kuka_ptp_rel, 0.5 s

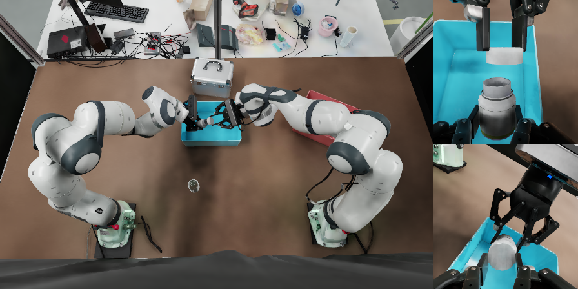R joints 38 21 8 -116 91 145 -154, 432 38 213, -2 83 -56, 86 30 41, 38. L joints -20 13 -21 -131 -55 154 99, 436 111 159, 0 -55 -83, -100 -2 1, 46. Camera -143 13 1315, 37 1 -93, 0 -100 -1

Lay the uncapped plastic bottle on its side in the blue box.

R: PTP_REL {A1 -0.09, A2 0.05, A3 0.08, A4 0.03, A5 -0.01, A6 0.03, A7 -0.01}
R: GRIP(0.0)
L: PTP_REL {A1 0.32, A2 0.05, A3 -0.40, A4 0.02, A5 0.14, A6 0.10, A7 -0.13}
L: GRIP(6.1)
